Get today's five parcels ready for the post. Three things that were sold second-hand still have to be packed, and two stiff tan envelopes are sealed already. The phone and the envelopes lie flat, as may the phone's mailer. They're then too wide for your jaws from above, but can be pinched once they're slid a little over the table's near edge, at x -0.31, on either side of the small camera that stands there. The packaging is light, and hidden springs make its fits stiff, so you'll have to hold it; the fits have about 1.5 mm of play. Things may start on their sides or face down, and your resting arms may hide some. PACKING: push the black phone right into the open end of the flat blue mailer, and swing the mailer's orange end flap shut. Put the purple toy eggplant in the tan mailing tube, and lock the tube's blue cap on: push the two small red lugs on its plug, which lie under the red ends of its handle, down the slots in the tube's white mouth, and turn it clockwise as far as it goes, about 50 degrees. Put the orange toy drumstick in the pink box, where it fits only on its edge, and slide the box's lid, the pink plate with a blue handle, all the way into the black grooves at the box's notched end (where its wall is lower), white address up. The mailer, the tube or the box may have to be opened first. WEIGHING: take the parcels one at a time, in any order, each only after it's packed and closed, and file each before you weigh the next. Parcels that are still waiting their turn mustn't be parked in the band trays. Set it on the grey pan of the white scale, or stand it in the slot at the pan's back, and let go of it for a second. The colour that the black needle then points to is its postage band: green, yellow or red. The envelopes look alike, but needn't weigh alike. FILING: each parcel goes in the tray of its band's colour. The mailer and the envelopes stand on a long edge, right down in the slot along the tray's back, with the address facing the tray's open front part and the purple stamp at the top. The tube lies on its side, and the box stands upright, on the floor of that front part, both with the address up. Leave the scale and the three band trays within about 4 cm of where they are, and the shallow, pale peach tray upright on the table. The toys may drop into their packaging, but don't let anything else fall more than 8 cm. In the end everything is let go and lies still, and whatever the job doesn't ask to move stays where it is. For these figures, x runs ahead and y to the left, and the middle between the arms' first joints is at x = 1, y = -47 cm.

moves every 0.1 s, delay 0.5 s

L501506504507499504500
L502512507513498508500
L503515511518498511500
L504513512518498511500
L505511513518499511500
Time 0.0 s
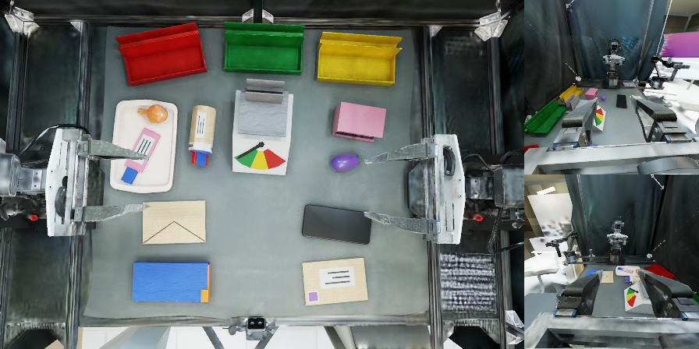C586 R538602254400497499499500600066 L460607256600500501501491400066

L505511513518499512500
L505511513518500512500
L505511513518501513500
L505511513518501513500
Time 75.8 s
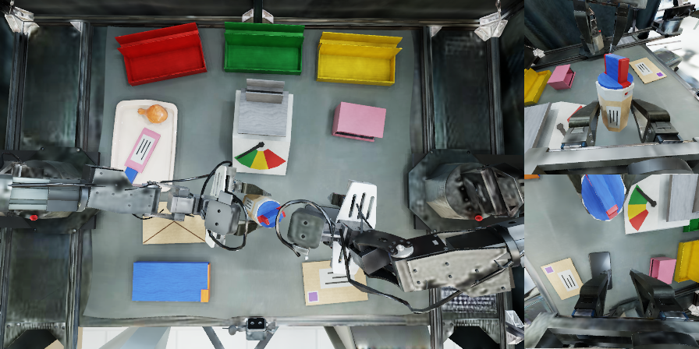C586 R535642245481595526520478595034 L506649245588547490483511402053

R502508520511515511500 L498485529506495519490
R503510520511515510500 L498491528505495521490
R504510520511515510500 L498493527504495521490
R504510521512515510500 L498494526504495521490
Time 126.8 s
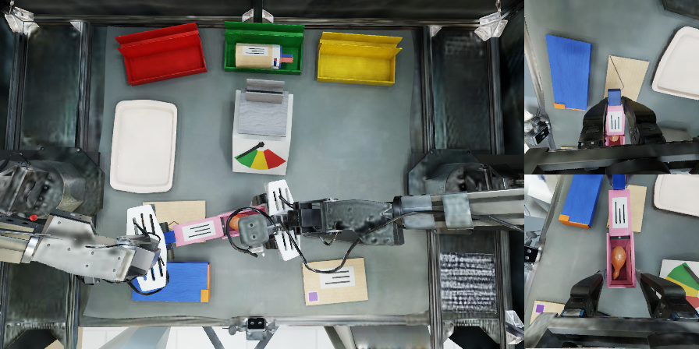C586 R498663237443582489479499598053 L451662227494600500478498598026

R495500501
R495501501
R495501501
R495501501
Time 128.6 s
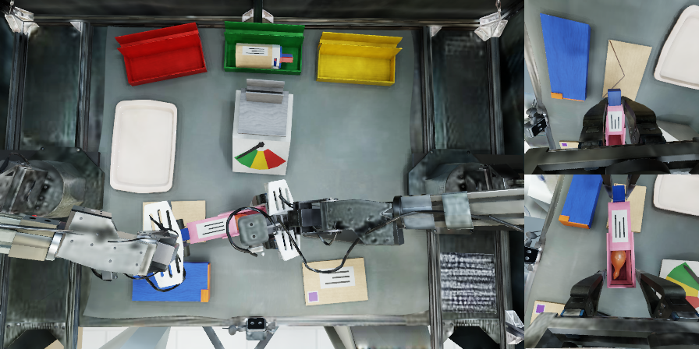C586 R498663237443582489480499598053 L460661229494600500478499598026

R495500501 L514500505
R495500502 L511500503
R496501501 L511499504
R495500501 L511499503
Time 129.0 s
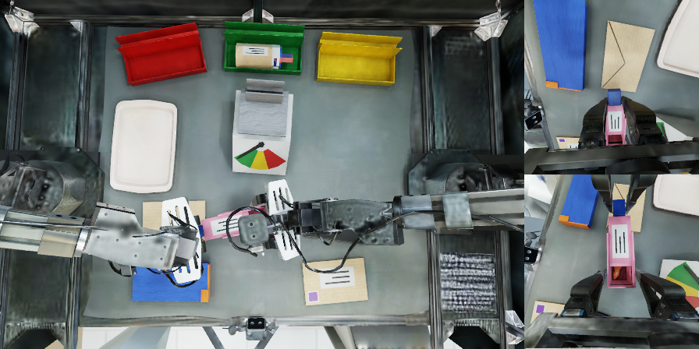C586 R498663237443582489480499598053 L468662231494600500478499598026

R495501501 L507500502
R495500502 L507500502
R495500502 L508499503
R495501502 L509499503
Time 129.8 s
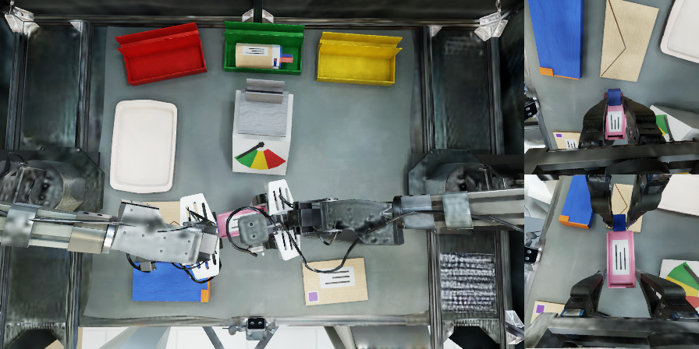C586 R498663237443582489480499598053 L475662233494600500478499598025

R495501501 L506499502
R496501502 L506499502
R495500501 L505499502
R496501501 L506499502
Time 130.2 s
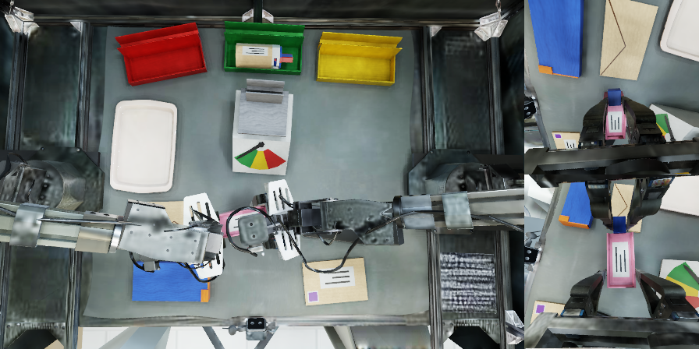C586 R498663237443582489480499598053 L476662233492600500478499598026

R495501501 L506499502
R495500502 L505499502
R495500501 L505499502
R495500501 L505499502
R496501501 L506498502
R495500501 L506498502
R496501501 L506499502
R495500501 L505499502
R495500501 L506499503
R495500501 L505499502
R495501502 L506498502
R495500501 L506498501
R495500501 L505499502
R496501501 L506499502
R495500502 L506499502
R495500501 L506499502
R495500501 L504499502500500499514
R496501501 L503499502
R495500502 L503499502500500499517
R496501501 L501500499500501499508
R496501501
R495500501
R495500501
R496501501
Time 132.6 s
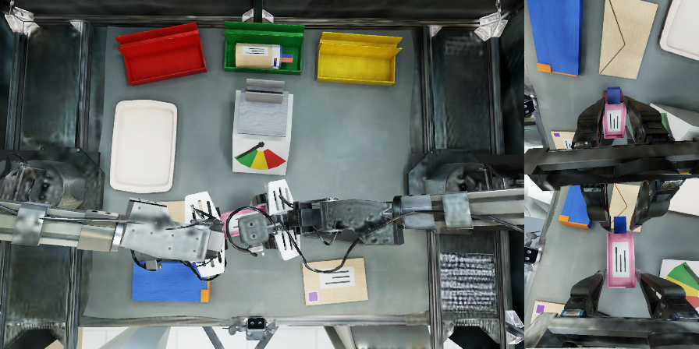C586 R498663237443582489480499598053 L477662233493600500478499597039

R495500501 L497485497500500500500
R495500501 L494470496500499500500
R495500501 L493463494
R495501501 L495466489502491497500
R495501502 L495471484503484496500
R496501501 L495476480504482495507
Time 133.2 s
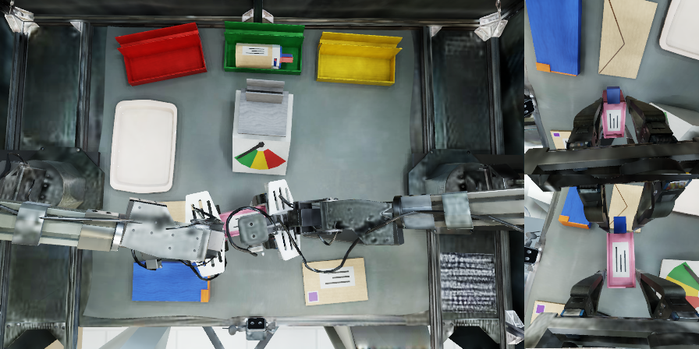C586 R498663237443582489480499598053 L477662234493600500478498597044

R495500501 L494481481504482495507
R495500501 L491488483504482496507
R495500501 L490490485504482495500
R496501501 L488494486503481495505
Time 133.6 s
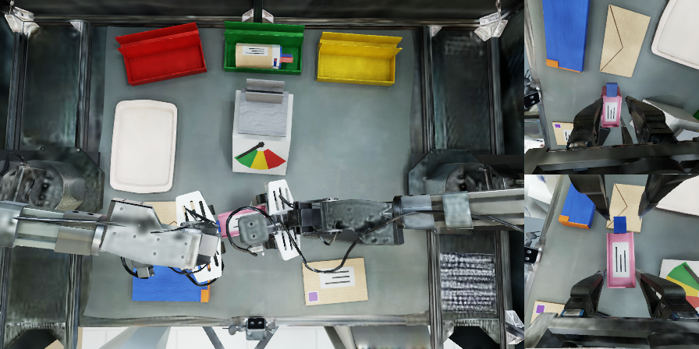C586 R498663237443582489480499598053 L476652233494600502469497595044

R495501501 L485499487504481496500
R496485504 L483503488504483497500
R497471506 L483506489504485497500
R496466507 L485504491503488497500
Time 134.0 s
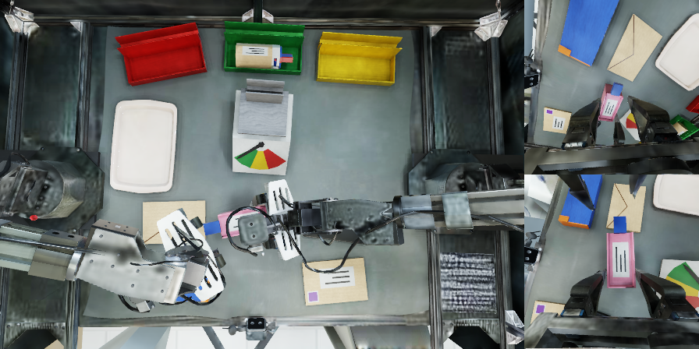C586 R498663237443582489480499598053 L475648229498600506446494584053

R493458516499502504490 L486505492502489497505
R490451525499503506490 L485507493502488497505
R490449530499504507490 L484508493502488498500
R491450533499506507490 L483509493503488498500
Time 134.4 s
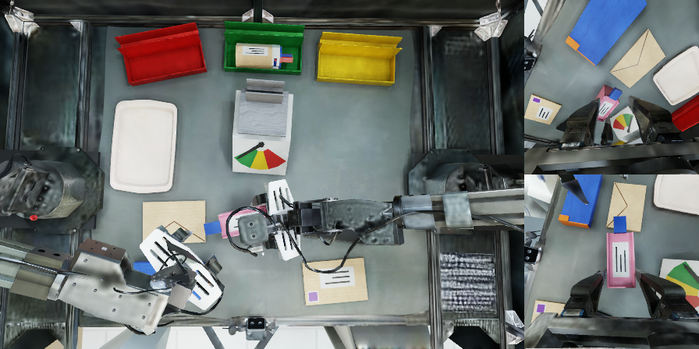C586 R499663237445583489480500598053 L471648225501599511427493568057

R492451534499506507490 L482510493503487497500
R493452534499506507490 L483511493503488497500
R495454535500506507490 L481512494503488498505
R496454536500507507490 L481513494503488498505
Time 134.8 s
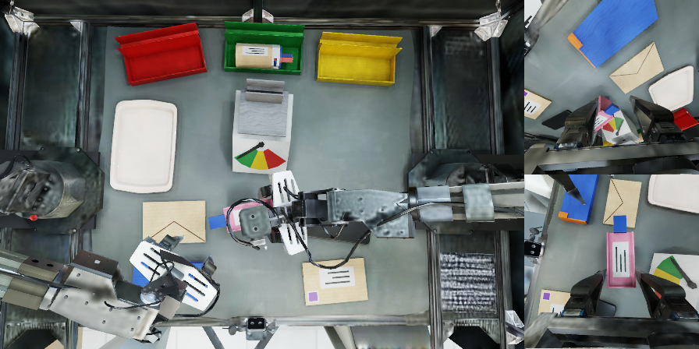C586 R502656243449585490480500598053 L468651224502599515416494554061

R496455537500507507490 L481514494503488498500
R496458538500507507490 L481516495503488498500
R497459540500507507490 L480518495503487498500
R498461540501507507490 L480520496504487499500
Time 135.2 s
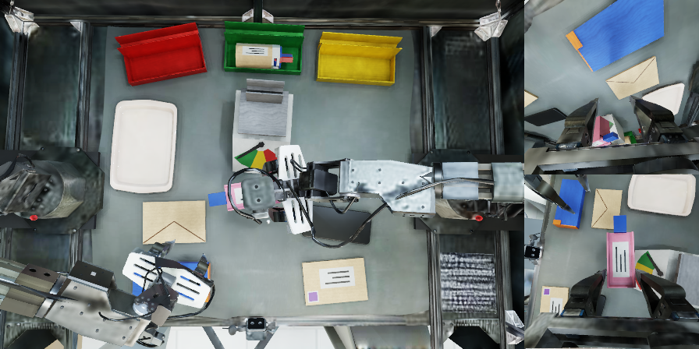C586 R504647254449585492486500599053 L463655222503598519408495538062

R500464540500507507490 L480520496504488499500
R499467537501507507490 L481519497503490499500
R498469533501506507490 L483517497503491499500
R497471528501505507490 L485514498503493500500
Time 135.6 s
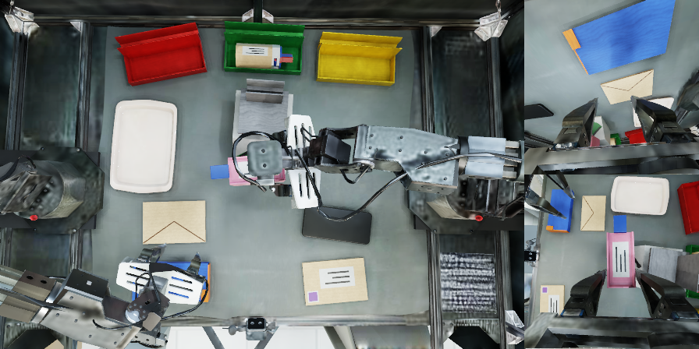C586 R506640266448585496493501600053 L458659221503597522402498521066

R495473520501504507490 L487511499503495501500
R495478518502504507490 L491507499
R494482515502503507490 L493505500
R494482514502503507490 L493504500
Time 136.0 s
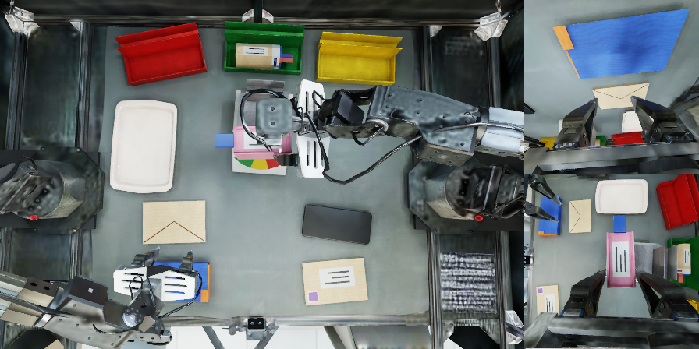C586 R509635278448585499500501600053 L454665220502597526400501505066

R495485514501503506490 L494503500
R495487513501503506490 L494503499
R496488512501503506490 L493503500
R496490512502503505490 L494503500
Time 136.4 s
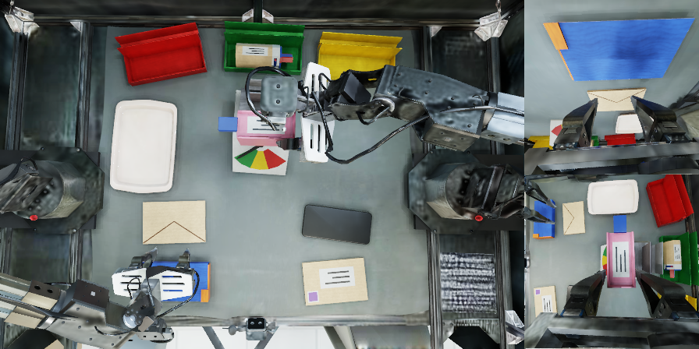C586 R510634284448585501504501600053 L452668219501596527400501499066

R496489511502502505490 L497501500
R494488508501502505490
R494488507501502505490
R494487506501502505490
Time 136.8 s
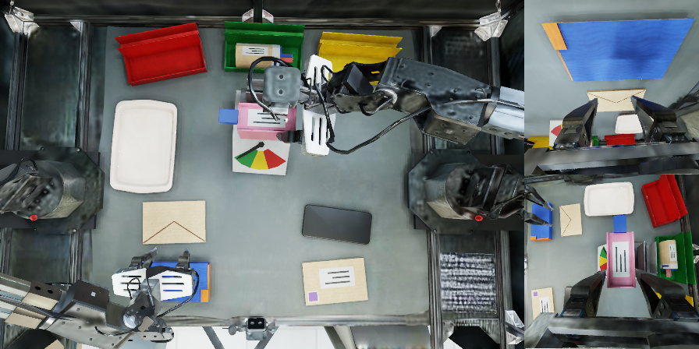C586 R510633286447585502505501600053 L451668219501596528400501499066

R494487506501502505490
R494488506501501505490
R494489505501501504490
R495489503501501503490
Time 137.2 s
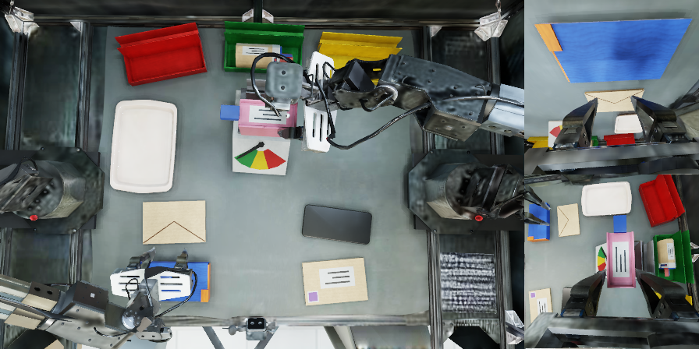C586 R511634288447584503506501600053 L450668219500596528400500500066

R496490502
R498493501
R499496500
R499497500
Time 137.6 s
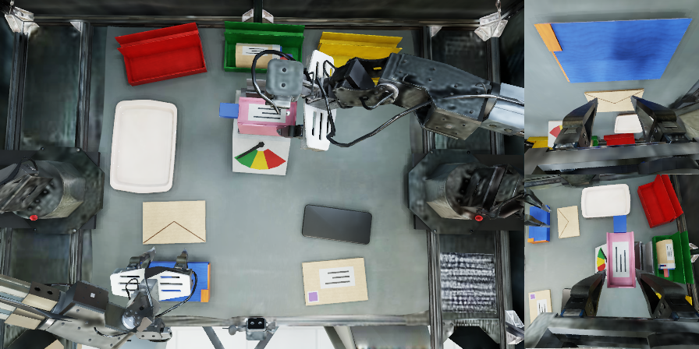C586 R510634289445584503507501600053 L450668219500596528400500500066

hold
hold
hold
hold
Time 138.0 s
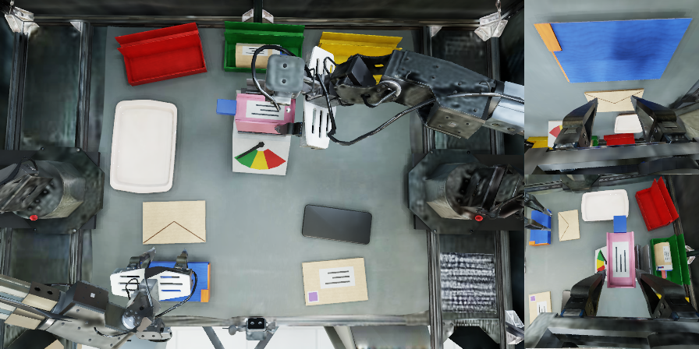C586 R509631289444582504508501600053 L450668219500596528400500500066

R500508501 L499509497
R500516502 L498517493499501499500
R501522502 L497517490
R503527502498499498490 L498513488
R504528501498499497490 L498507485500499500500
R504527500498500497490 L499502480499496500500
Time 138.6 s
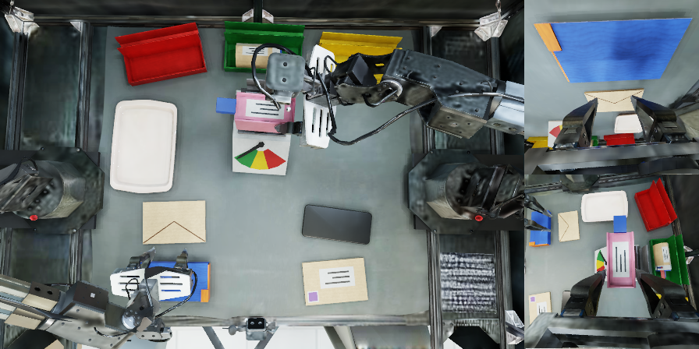C586 R509631290443582504508500600053 L450669219500596528400500499066

R504522499498500497490 L498499473499490500500
R503517498498500497490 L496498468499485500500
R503513498498500497514 L499498465499489499500
R504513499499500497508 L501499465499493499500
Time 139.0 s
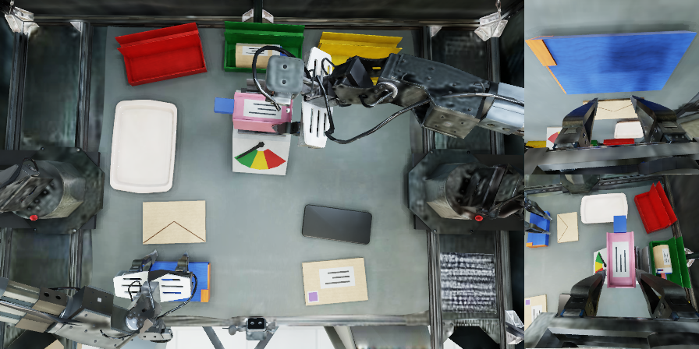C586 R508634290441581504507500600053 L449674216501596528400501500066

R504512498499499497500 L502498475499497500500
R504512499499499497500 L505498479499503500500
R504512499499500497500 L508498480499507500500
R503508499 L508498480499509499500
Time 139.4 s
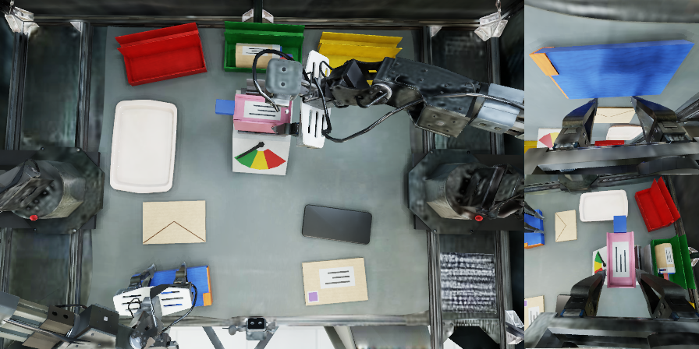C586 R508637291441581504507500600055 L448674208497596528401501487066

R502504499 L507497483499509499500
R501502499 L505497488499506499500
R500499500499500500505 L504497489499504500500
R500498500500500500505 L504497489499504499500
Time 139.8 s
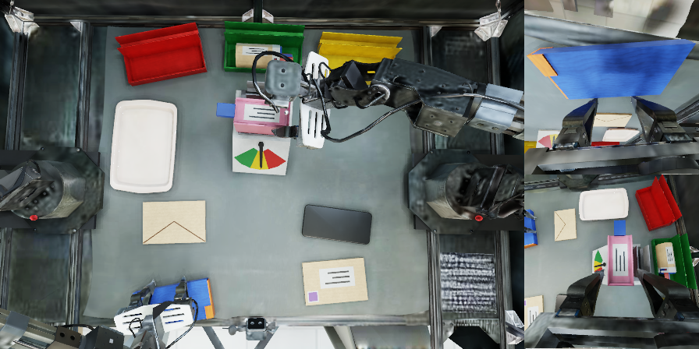C586 R508638291442581504507500600061 L449675200496596528401500485066

R500496500 L504497488499505499500
R499495501 L503498488499505499500
R499494500 L504497488499504500500
R499494500 L503498490499503500500
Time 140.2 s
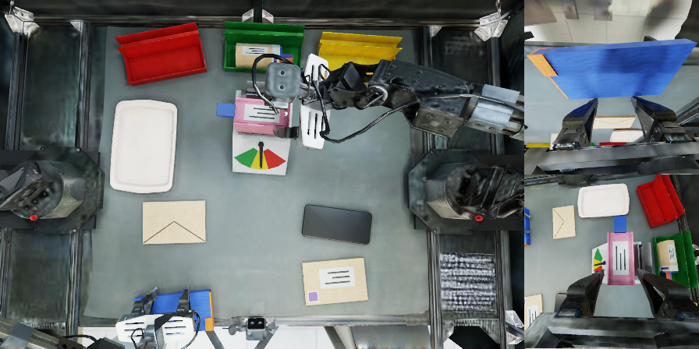C586 R509639290443582503507501600062 L450675195498596529400501493066

R498494500 L502497492
R498493501 L502497495
R497493501 L501497495
R498493501 L502497495
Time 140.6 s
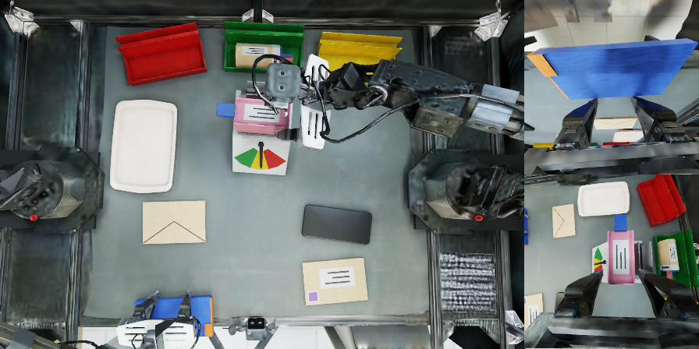C586 R510640290444583503507501600065 L451675193500596529400501497066

R498494500 L501497496
R499496500 L501498497
R499497500 L501498498
R499497501 L501497498
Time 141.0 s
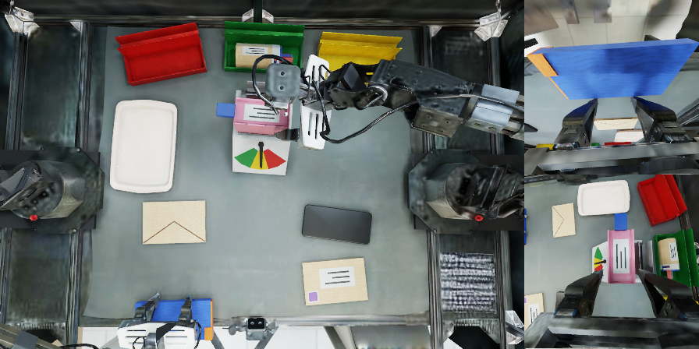C586 R510640290444583503507501600065 L451675192500596529400500498066

L501498499
hold
hold
hold
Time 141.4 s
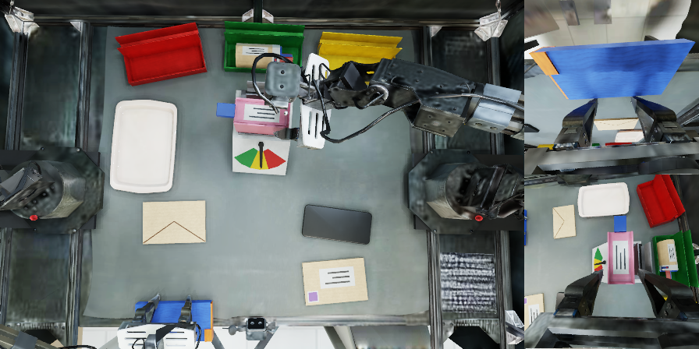C586 R509639290444582503507501600065 L451675191500596529400500499066

R499503500500500501500
R498506500500500502500
R497506500
R498510500500500502500
R498513500501500502500
R499514499
